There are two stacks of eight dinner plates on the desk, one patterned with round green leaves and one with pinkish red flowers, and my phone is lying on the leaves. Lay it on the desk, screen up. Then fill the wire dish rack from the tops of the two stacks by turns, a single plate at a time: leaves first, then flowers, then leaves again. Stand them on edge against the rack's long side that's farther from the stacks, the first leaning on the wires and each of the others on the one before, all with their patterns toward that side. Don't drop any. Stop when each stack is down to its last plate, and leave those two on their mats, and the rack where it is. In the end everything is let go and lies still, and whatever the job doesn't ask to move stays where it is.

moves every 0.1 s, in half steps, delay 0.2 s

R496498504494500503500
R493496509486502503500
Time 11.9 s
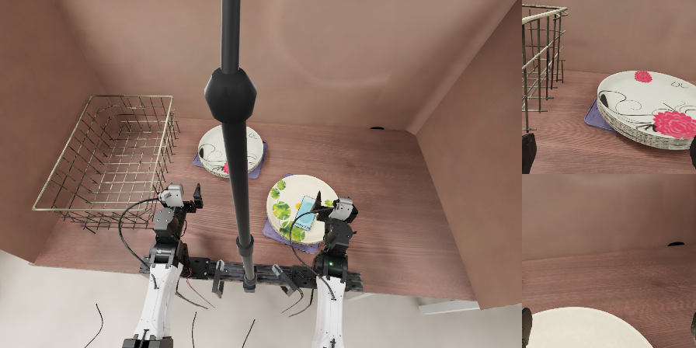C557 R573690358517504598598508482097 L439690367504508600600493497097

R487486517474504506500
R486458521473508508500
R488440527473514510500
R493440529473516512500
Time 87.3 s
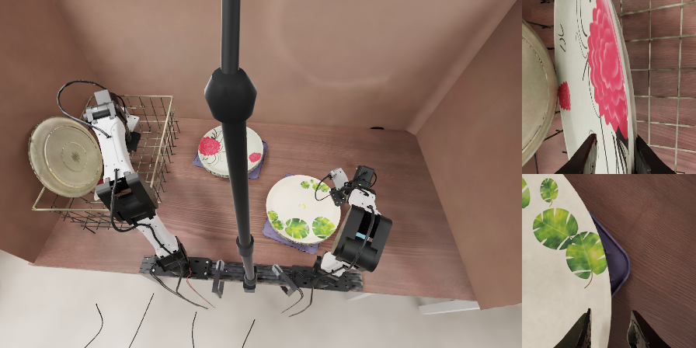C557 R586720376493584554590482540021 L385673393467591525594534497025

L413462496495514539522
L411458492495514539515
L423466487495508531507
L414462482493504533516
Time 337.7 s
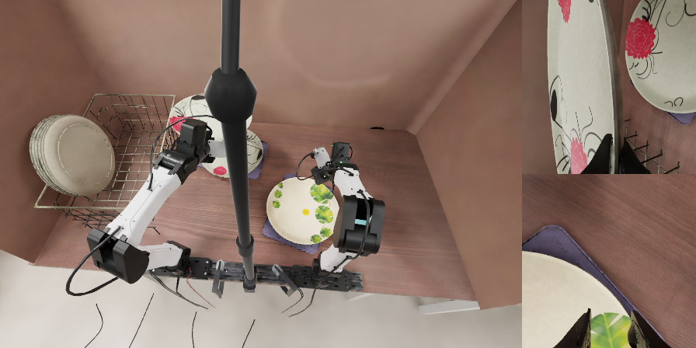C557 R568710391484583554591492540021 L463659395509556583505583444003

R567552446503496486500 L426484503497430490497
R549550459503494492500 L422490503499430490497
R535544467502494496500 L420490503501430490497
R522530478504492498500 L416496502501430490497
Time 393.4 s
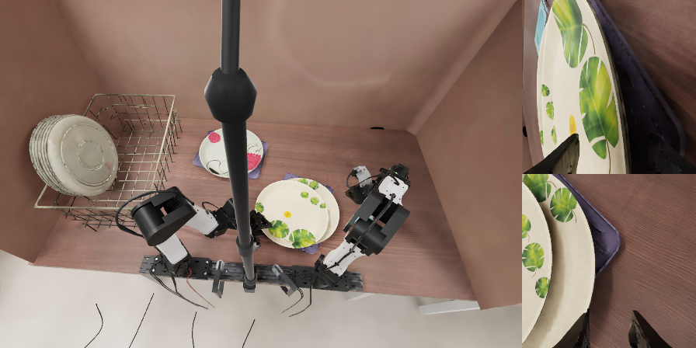C557 R597712371468584544591513540021 L516727339584555504448581474043

L501464516504492498482
L497486510500492500500
L497458510500492500500
L497424510500492500500
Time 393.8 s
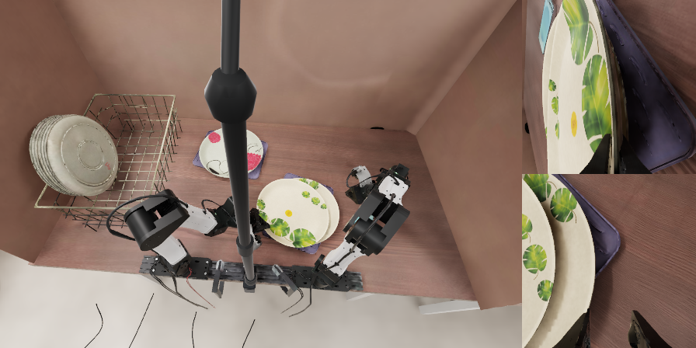C557 R597712371468584544591513540021 L517724340584555505448581474004

L499394512504492496497
L508378517507494491497
L518394522513494487497
L524412526516496482497
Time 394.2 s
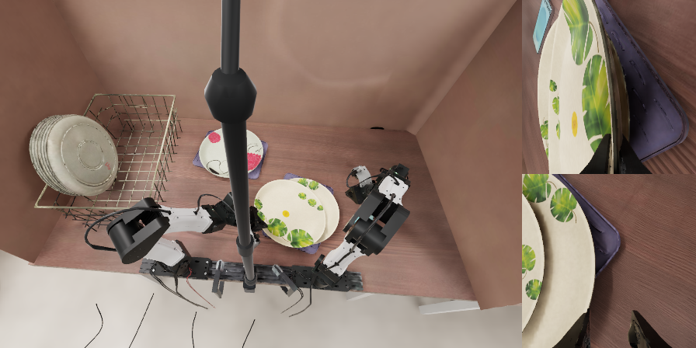C557 R597712371468584544591513540021 L513718338579561503443575468004

L520440522515496485497
L514456517511496489497
L513458515511496489497
L513458515511496487497
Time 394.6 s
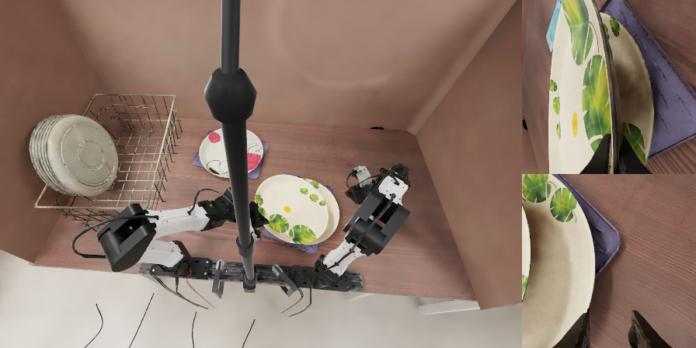C557 R597712371468584544591513540021 L515711339580560504444577469004

L511460515509498489497
L511468513507498491497
L507480509503500494497
L500494504
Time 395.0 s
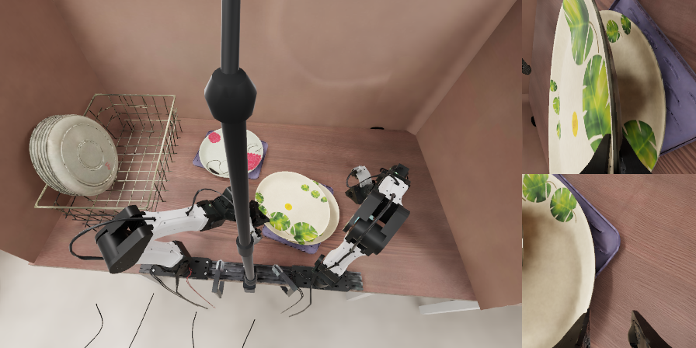C557 R597712371468584544591513540021 L516708340582557507447580471004

hold
hold
L483486510500492498497
L467474517500486498497
L437452534498472498497
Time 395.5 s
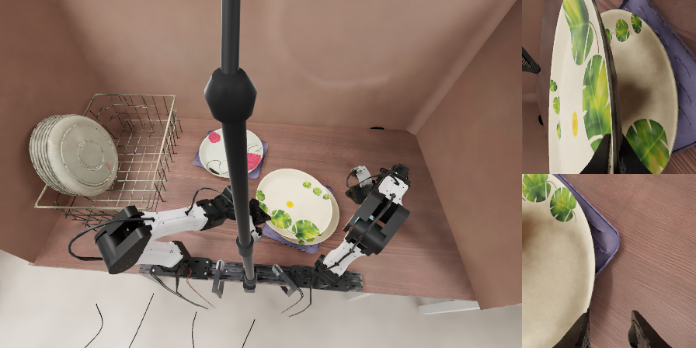C557 R597712371469584544591513540021 L516706341583555508449581472004

L418442548496462498497
L407428559498454496497
L405414565499450494497
L402410567499450492497
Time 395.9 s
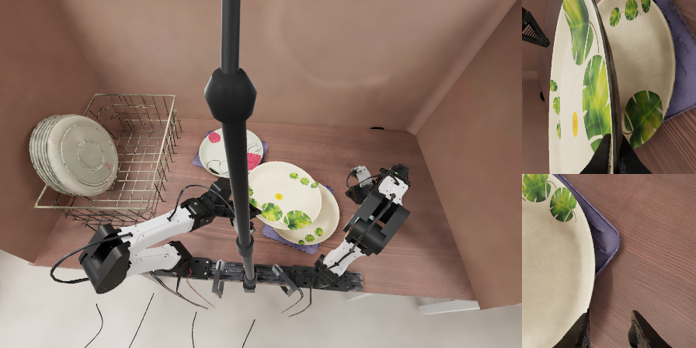C557 R597712371469584544591513540021 L505698345582555519454581463004

L401414565497450494497
L401418563497452494497
L401420559495454494497
L401420557495454494497
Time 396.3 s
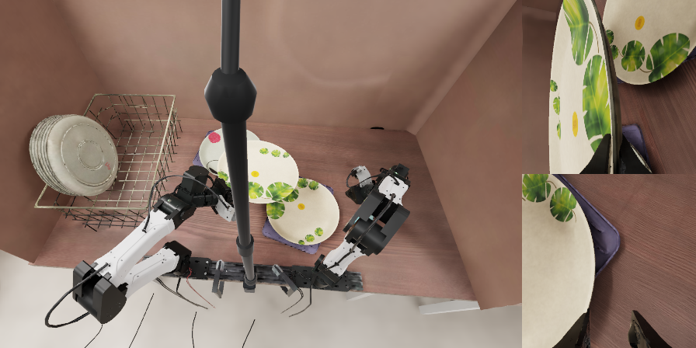C557 R597712371469584544591513540021 L488683356574552542470582452004

L404418553495456492497
L406420551495458492497
L408426552493458493497
L416444552491458493497
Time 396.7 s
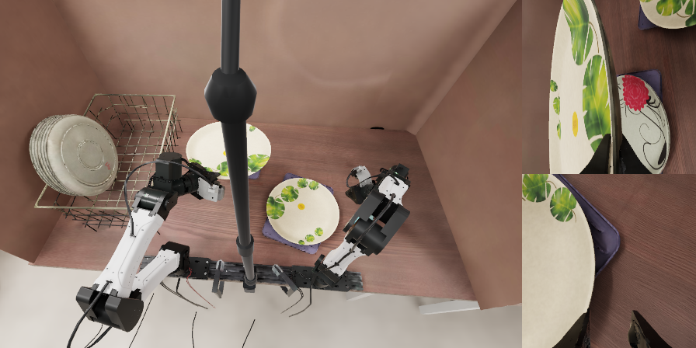C557 R597712371469584544591513540021 L470667365560550562487583445004

L422456547489456491497
R483500514502500498500 L426468543489452491497
R468498527504498498500 L424476543487448493497
R438498552506498497500 L427488539487444493497
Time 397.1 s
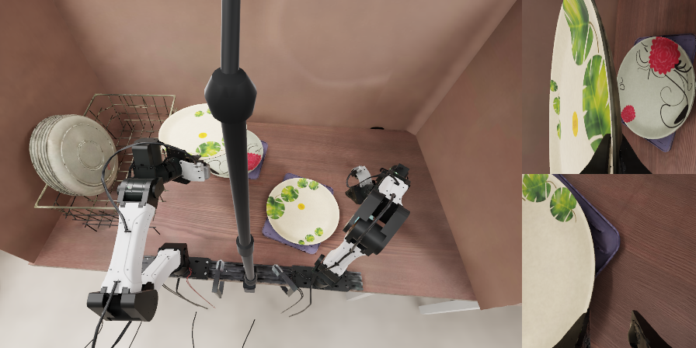C557 R597712372469584545591513540021 L457654373546548575504583445004

R411496564508496497500 L427496539485442493497
R392498570508498499500 L429502535487438493497
R387500566506500501500 L431504534487438493497
R388498568506502499500 L434510530488436495497
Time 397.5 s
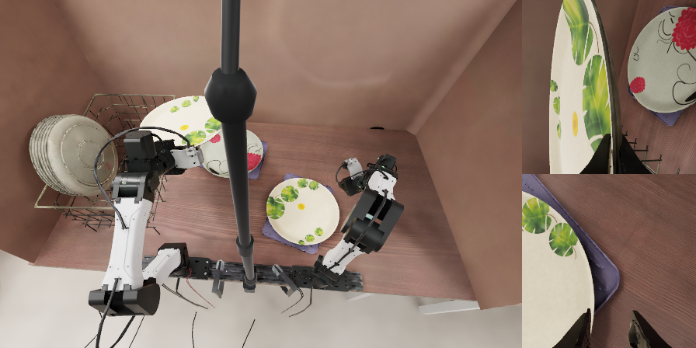C557 R589712383471582549590506544021 L447649378528548583522581446004

R390498568504504500500 L440510527490436495497
R394504570504504500500 L440514523490436495497
R401506577504504498500 L438516522490434495497
R403502585506504495500 L436518520488432495497
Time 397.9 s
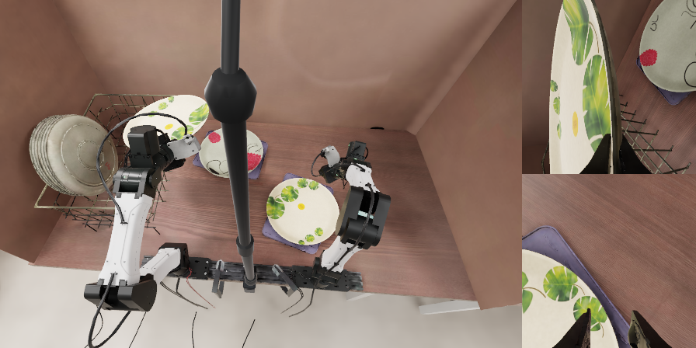C557 R570710397470579553588501548021 L441648381507550586539578452004

R404494589510504495500 L436520520488432495497
R404492591512504495500 L434520520489434493497
R404494591511504493500 L431518518489434491497
R404494591511504493500 L429518516487436487497
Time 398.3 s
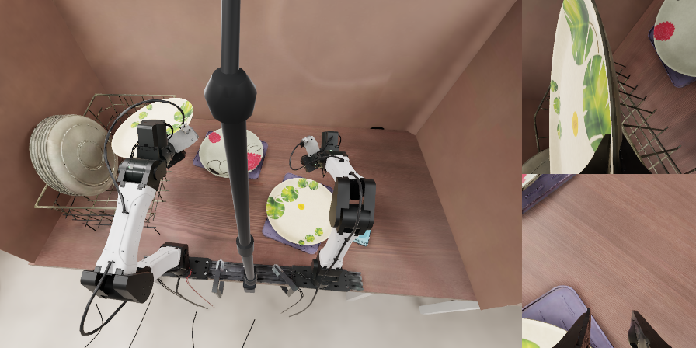C557 R553710411470577556586497550021 L434649384486555583556573461004

R404494593513502493500 L425518517487438485497
R404492593513502493500 L421520519486442479497
R402492593513502493500 L415524518484446475497
R402496589513500493500 L415528518483454469497
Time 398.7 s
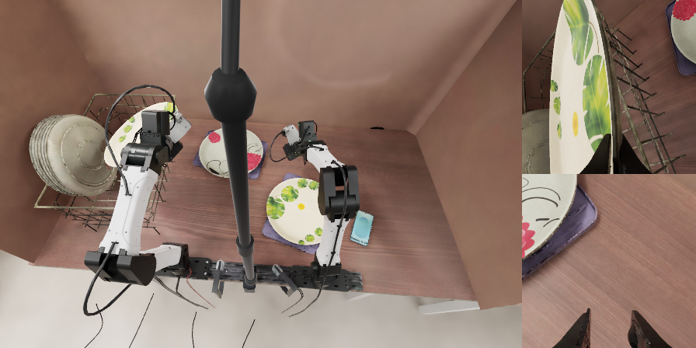C557 R536710427471574561585491552021 L427650387472562573572564473004

R403502585511500493500 L423532519483464463497
R414522576509502493500 L432536520484474457497
R422538569507502493500 L436538524484480453497
R438554552503502494500 L444538523484486451497
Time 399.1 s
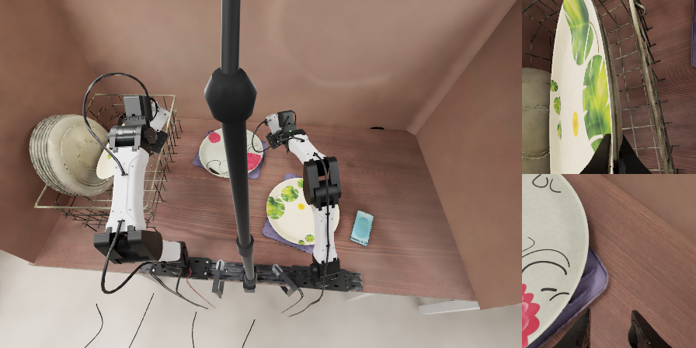C557 R519709443471570565583485553021 L413651389467572561586549488004

R449562541 L448540525484490453497
R461556530 L460538522486492457497
R464546525 L466536519487494463497
R469534517 L475532516489496469497
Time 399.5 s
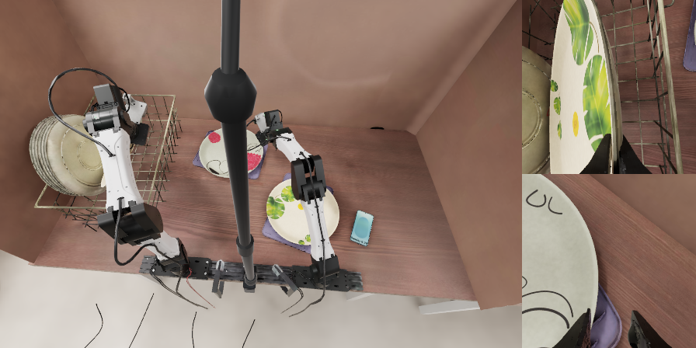C557 R510718452472570566583482553021 L403654392480582554596527496004

R471526513 L479530514490496475497
R478516506 L487530507490498483497
R484508501 L492530503491498489497
R486504499 L496530500489498493497
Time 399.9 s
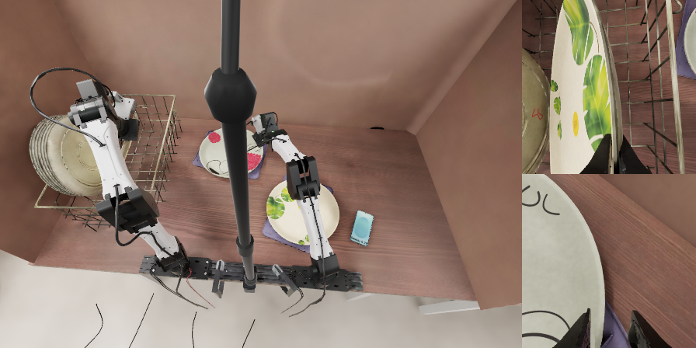C557 R507724456473570567583482553021 L398654394490585552599513498004

R486504499 L494530499490498495497
R486506499 L492530499490498495497
R488508497 L492530499490498495497
R488508497 L494528499490498495497
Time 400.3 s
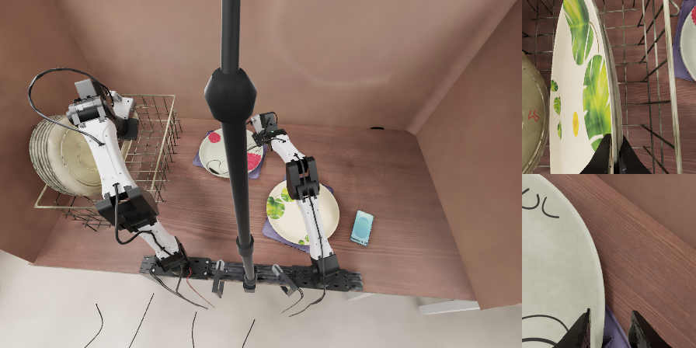C557 R506723456473569567583482552021 L398655395492585552599511498004

R492504499 L496522498492498497497
L498512498
L498504498
R502496502 L498504498
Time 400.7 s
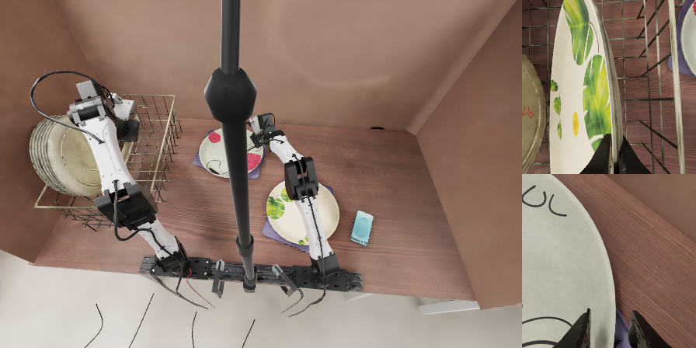C557 R505725455474570567583481553021 L398658395493587549600509498004

L498504498
L500504498
L500504498
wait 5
L488510499500500498497
L476518500500500496497
L466522501501502494497
L466522507503504494497
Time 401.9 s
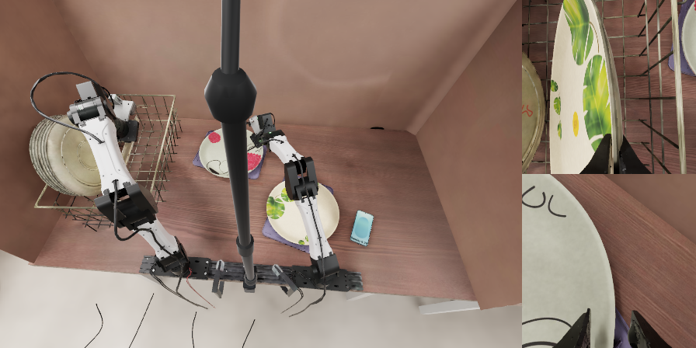C557 R505725456474570567583481552021 L397659394493588548600508499004

L479522510503508492497
L487518511503510492497
L497510512503510494497
L501504512506508497497
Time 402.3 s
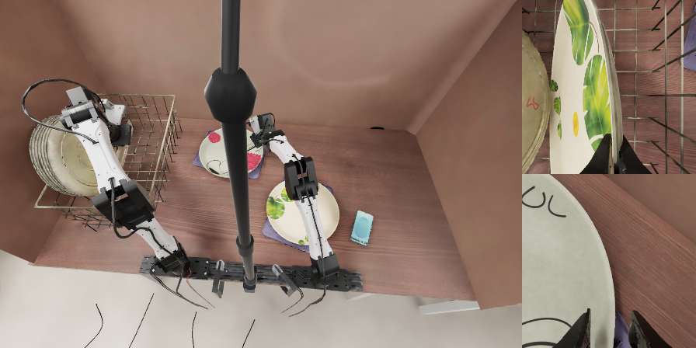C557 R505725456474570567583481552021 L390663393494588547600506502004

L499498510506508497514
L495498509506508497511
L477490508503508512517
L463482509500510524509
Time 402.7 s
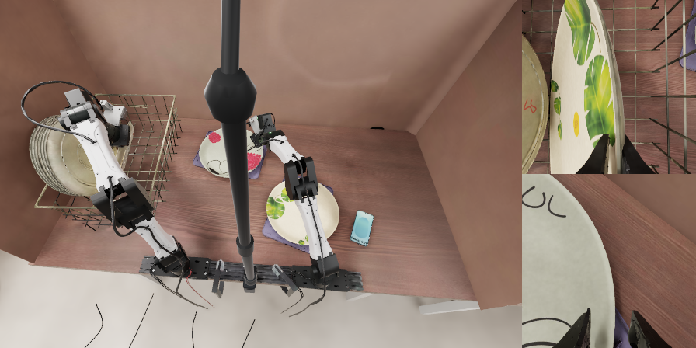C557 R505725456474570567583481552021 L390664394496588547600504501011

L447476511497510536515
L437476510496510545510
L430480508494510549514
L428484506491508551510
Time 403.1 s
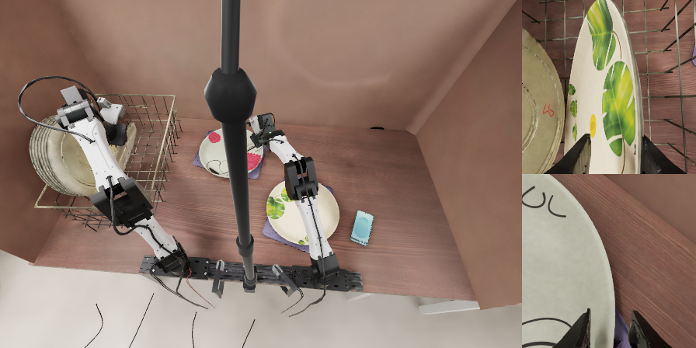C557 R505725456474570567583481552021 L386661395489587548599514497031

L424486503487508551515
L420488501487508551511
L420490501484508550515
L419496497484506548510
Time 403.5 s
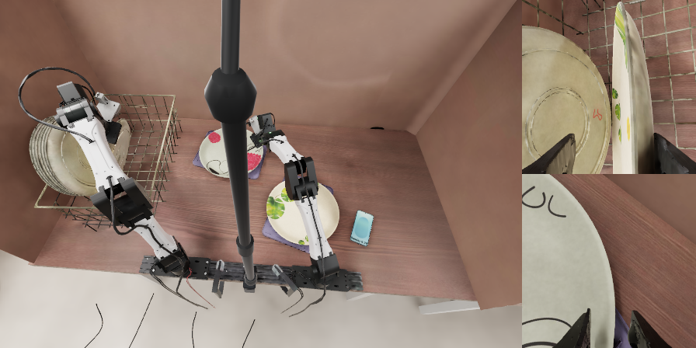C557 R505725456474570567583481552021 L376657396470582549592537493050

L421504497482506546515
L425510493480506544510
L433504492480506542515
L437496492481506540510
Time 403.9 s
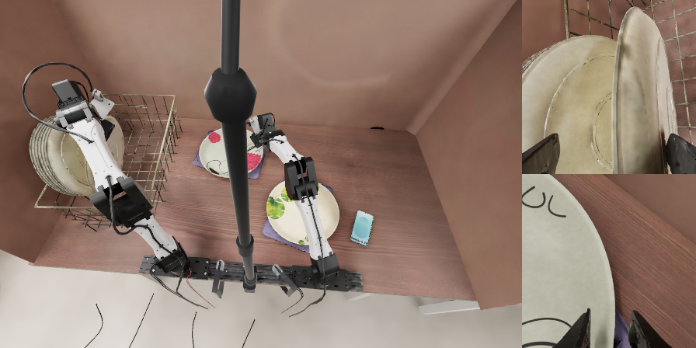C557 R505725456474570567583481552021 L364654399452572549579560490069

L443490491483506540513
L445490491483504538509
L467496489484504526500
L471494489486504523500
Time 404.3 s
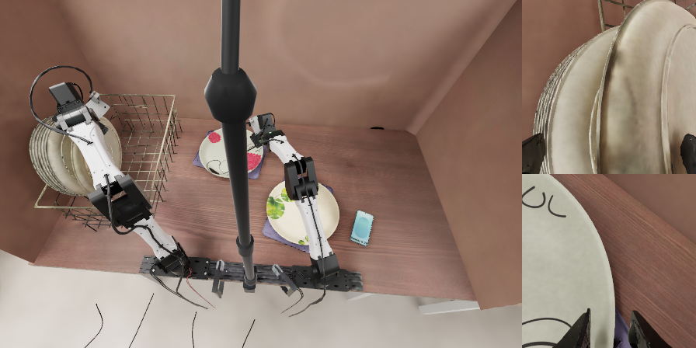C557 R505725456474570567583481552021 L354652400438562548564575485087

L471496493490504525500
L477498490492502519500
L483498485489502517500
L483486487494502519500
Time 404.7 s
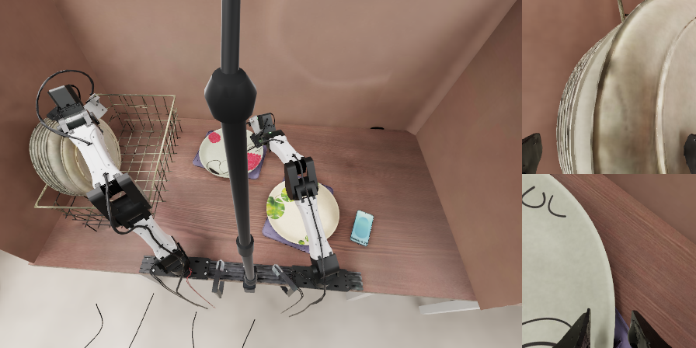C557 R505725456474570567583481552021 L348652400432556546554582481090

L485486487496504518500
L487486487495504516500
L487482487495502516500
L491482487497502514500
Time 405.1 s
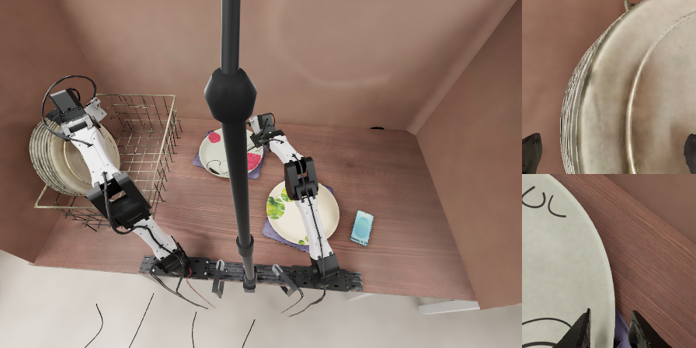C557 R505725456474570567583481552021 L345654401428552546547585478090

L493484487497502514500
L493484487497502512500
L497484486499502510500
L501482486499500506500
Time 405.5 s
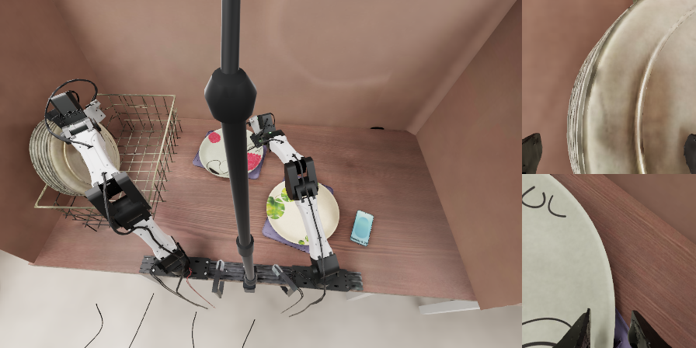C557 R505725456474570567583481552021 L343654401425548546541588476090

L503482486
L503480488
L503480488
L503480490
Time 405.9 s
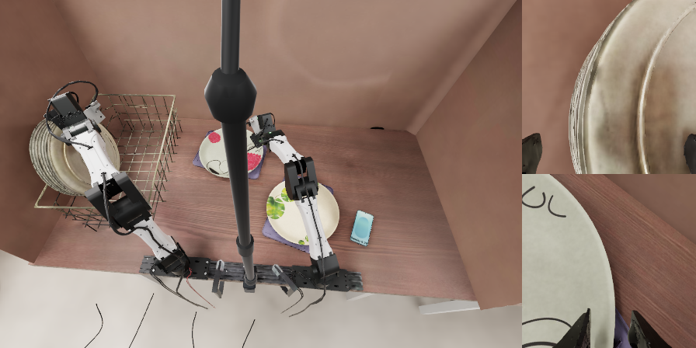C557 R505725456474570567583481552021 L342654400425547546540588475090

L503482490
L501484492
L502492496
hold
hold
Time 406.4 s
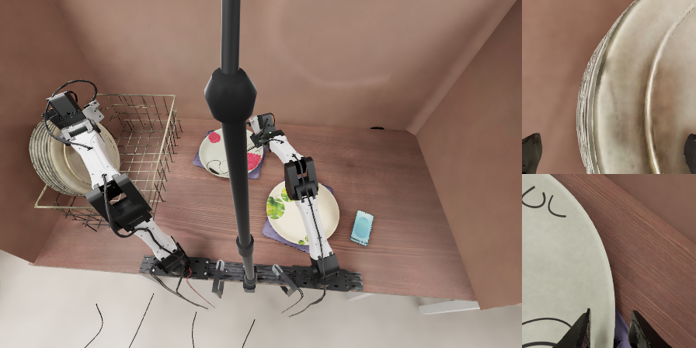C557 R505725456474570567583481552021 L342651399424546546538589475090

hold
R502512500 L517500492
R502526502 L533498483
R502530500 L570498472500508500500
R500528500 L599496467500518500500
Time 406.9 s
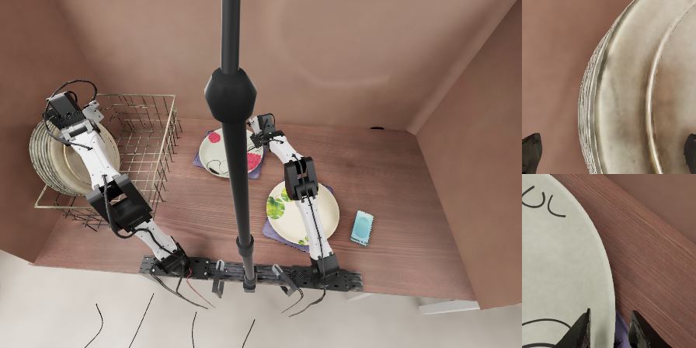C557 R504725456474569567583481552021 L343651398423546546538589475090

R502534498 L619498487500534498500
R502538498 L623500507500546498500
R502538496 L624514519495556494500
R502534496 L629528527491562493500
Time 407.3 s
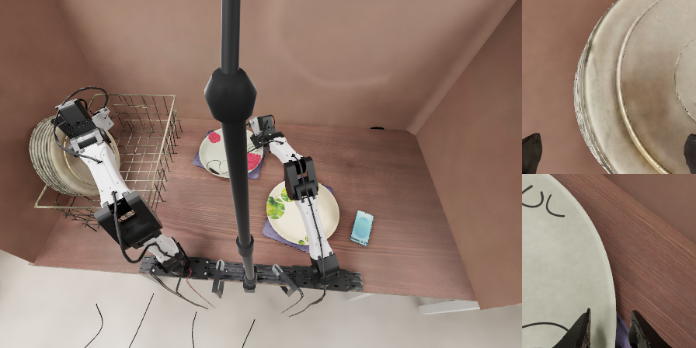C557 R504726456473568568583481552021 L356648390426544551535590473090

R493536491 L631528528491566493500
R485542485 L633524528493566493500
R480540482494500501500 L635520526495568492500
R472532478494500503500 L637522526495568492500
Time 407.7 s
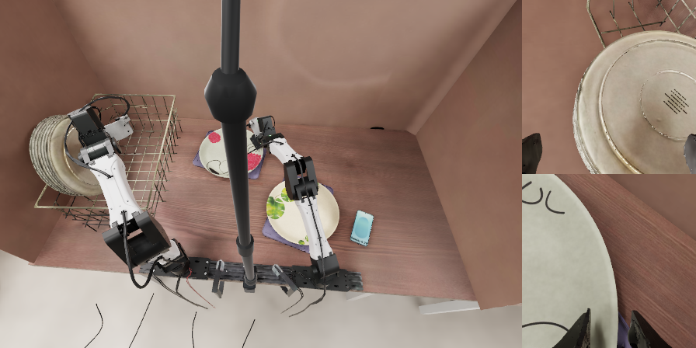C557 R504728456473568568583481552021 L374649389442547567528588462090

R466524477489502511500 L639524524493568493500
R459522474484500520500 L641526523493568493500
R453520468475498530500 L642532519493568493500
R447520465470494541500 L644540515493566493500
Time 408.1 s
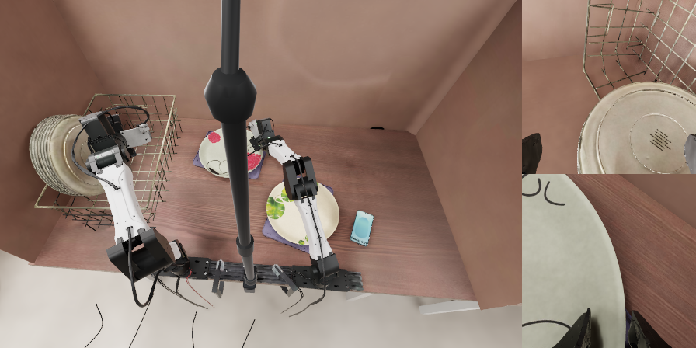C557 R504730455474568569585482550021 L393649390465549580517587453090

R440518463470492545500 L650556511493566493493
R441516465472492545500 L653568506493566491493
R443516467477492532500 L651592500493562491486
R445516469484494522500 L648604499495558492490
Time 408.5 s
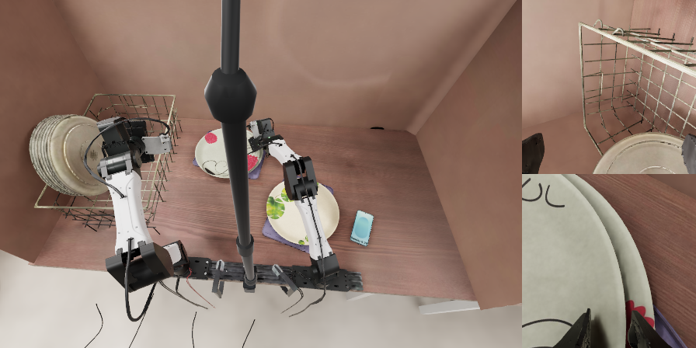C557 R500731452465569563587500549021 L414654391491552585503585448085

R445516469489494513500 L636626492493548493484
R441518465491494509500 L623638487493540493488
R436516460493492507500 L609650482491532493482
R436512462493492507500 L601654479491526493487
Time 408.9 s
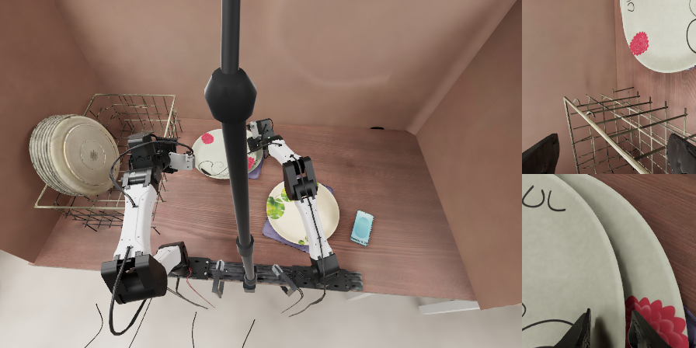C557 R496731450459569559587510548021 L435670390515553584489585449065

R455512466492494505500 L581654483489518493487
R467512473492494503500 L561654486490512495493
R488502483492496503521 L534646495488506495495
R501492492494496501521 L518646494482504496500
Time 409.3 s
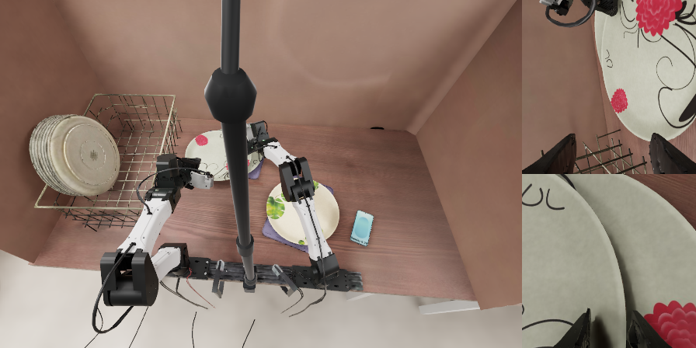C557 R490731448456568559586512550021 L449692388527550582482586453045

R500472496496496502512 L508624495484502495500
R496450502 L504606496486502495500
R516430495 L505586491486504495500
R537412489506496503500 L503572490488504495500
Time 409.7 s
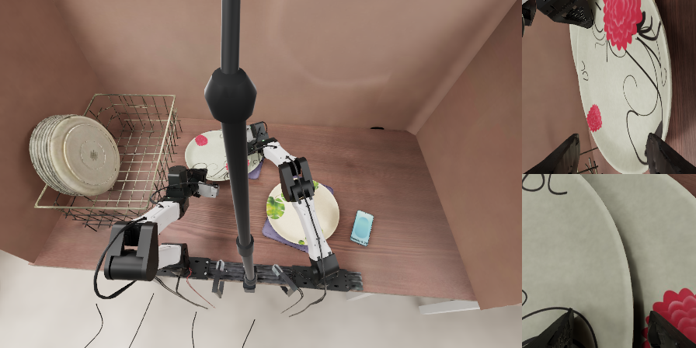C557 R490733445456572555586514550044 L452710390529551581482586452042

R562400478509496505500 L507550487490504495500
R580398477509498505500 L511538485490506495500
R596416469508498503491 L511528487492506497500
R603436459506496503491 L511524489492506497500
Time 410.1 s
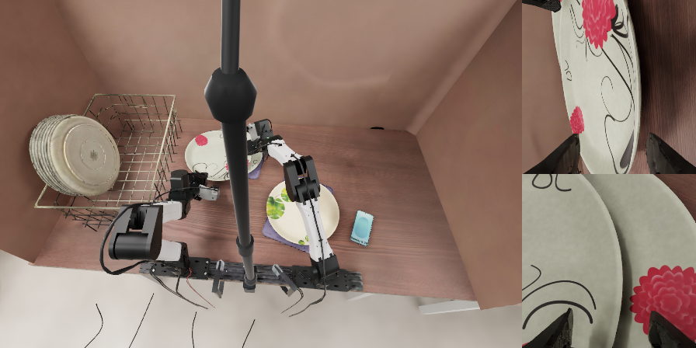C557 R496725441456572553585515550044 L451717391528553580482585450042

R606452450504494502488 L511524489492506497500
R608456450504492502492 L511524489491506495500
R606454450506492503489 L511520489494504497500
R602452451508492503492 L507512491
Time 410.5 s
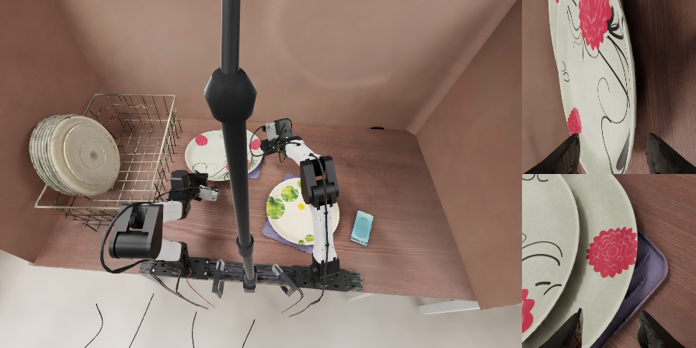C557 R515718434457572555586515548030 L451719390529554579482584449042

R563460468508490503500 L506506495
R523468486508490503500 L504502500
R495480494506490501500
R489486493502492502500
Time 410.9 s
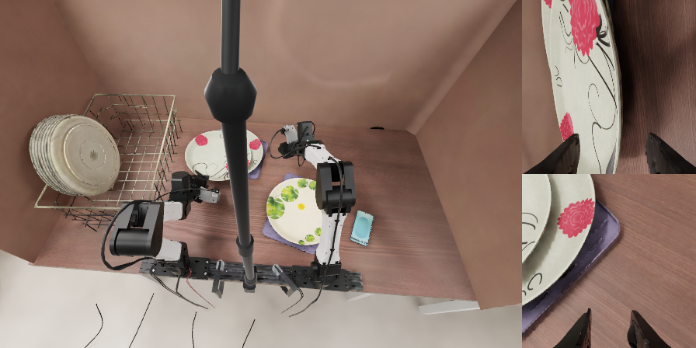C557 R532713428457571556587515547021 L452721389530555578482583448042

R490484495504494502500
R490484497504494502500
R492486497502494502500
R494488499
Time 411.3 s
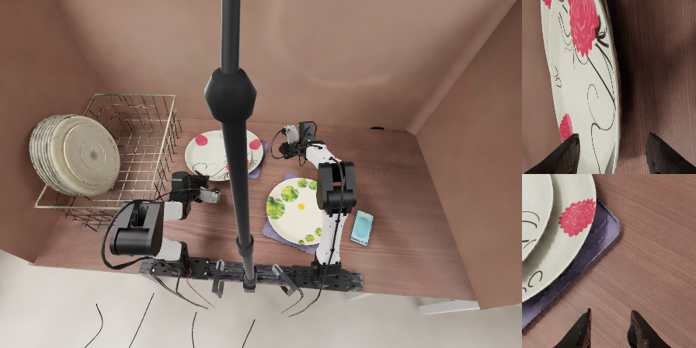C557 R532713427456571556586515549021 L452721389530555578482583447042

R496490500
R498492502
R498492502
R498492504
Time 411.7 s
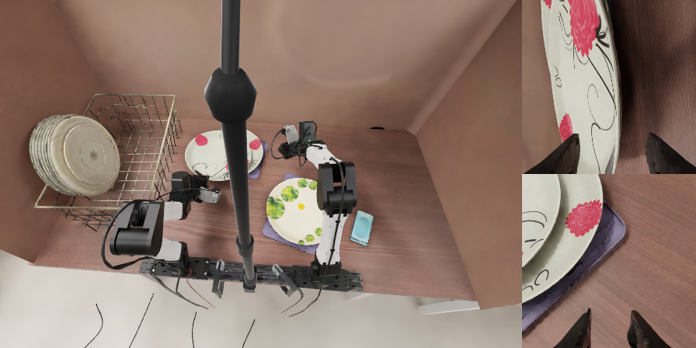C557 R531712426454570555585516551021 L452721389530555578483583447042

R498494504
R500494504
R500494504
R498494504
R498494504
R500494504
R500496504
hold
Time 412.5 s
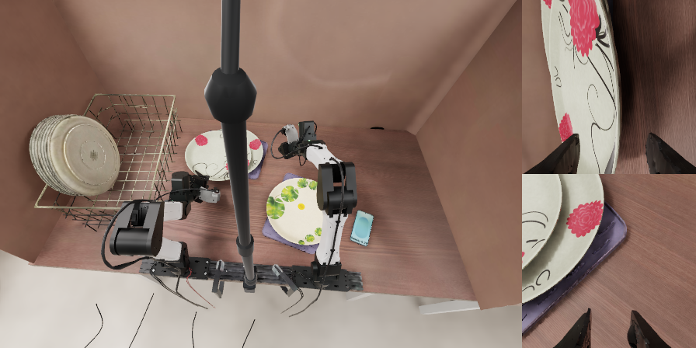C557 R531712426454570555585516551021 L452721389530555578483583447042

hold
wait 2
L505508516
L509518531
L514524543
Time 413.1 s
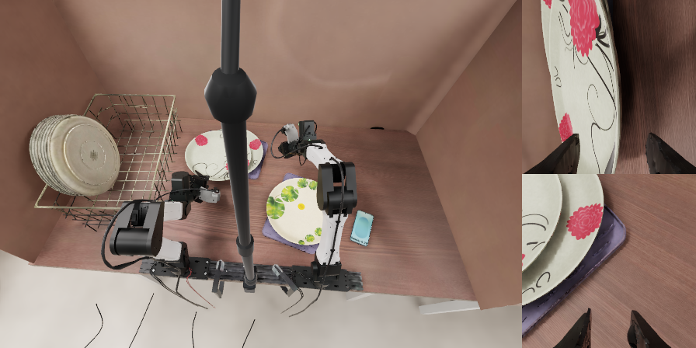C557 R531711427454570555585515551021 L452721389530555578483583448042

L517514557
L516508563506500499500
L516510561506500499500
L512506541
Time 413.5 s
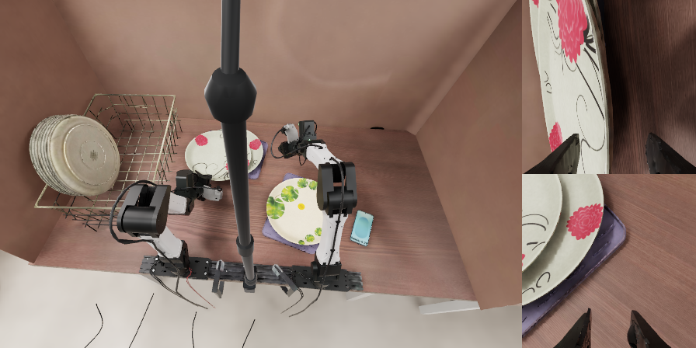C557 R531711427454570555585515551021 L454726395531556577483583446042

L508496525
L503478514504498502460
L503466512506498501460
L503464512506500501482
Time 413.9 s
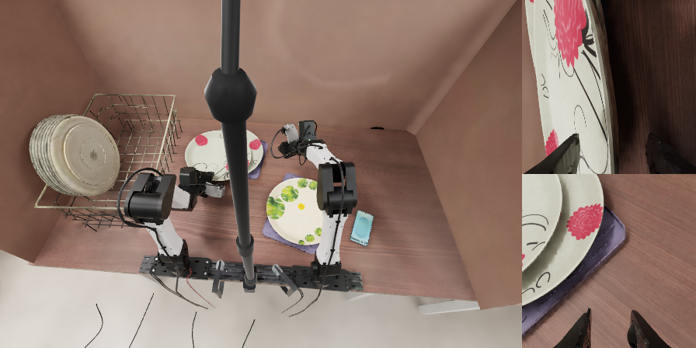C557 R531711427454570555585515551021 L455729399531556577483583446030

L502488500
L502456502
L502420502
L503388506507502505498
